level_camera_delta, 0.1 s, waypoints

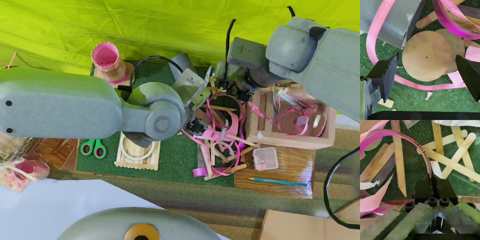R 128 724 226, -22 97 5, 22 0 98, 2. L 31 736 164, 24 95 18, 74 -6 -68, 67. Camera 757, 0 98 21, 100 0 0

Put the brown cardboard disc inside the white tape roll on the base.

R500500500500500500498 L501509499500500500501
